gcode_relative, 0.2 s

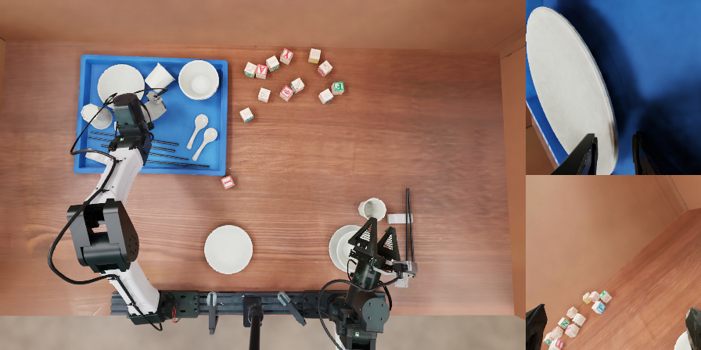R 234 -309 201, 94 -33 1, -25 -73 -63, 91. L 567 369 22, 61 40 -69, -59 -35 -73, 22. Camera 296 -4 940, 8 -3 -100, 2 -100 3

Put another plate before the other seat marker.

T2 G91 G1 X-0.2 Y0.4 Z0.3 A0.0 B0.0 C0.0 S22.1
